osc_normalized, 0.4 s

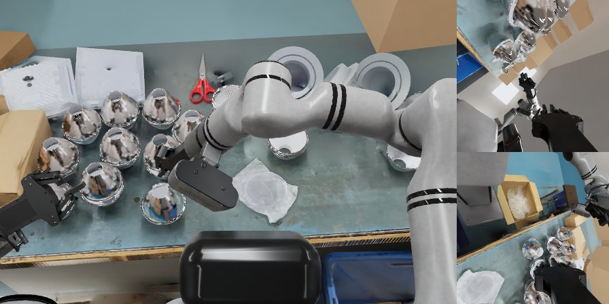R 325 116 187, 16 49 -86, 26 81 52, 13. L 259 249 273, 42 -88 24, 60 46 65, 16. Camera -82 12 879, 55 -1 -84, -2 -100 0

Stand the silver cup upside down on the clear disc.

[0.002, -0.002, -0.007, -0.003, 0.002, -0.001, 0.58, 0.000, 0.000, 0.000, 0.000, 0.000, 0.000, 0.49]
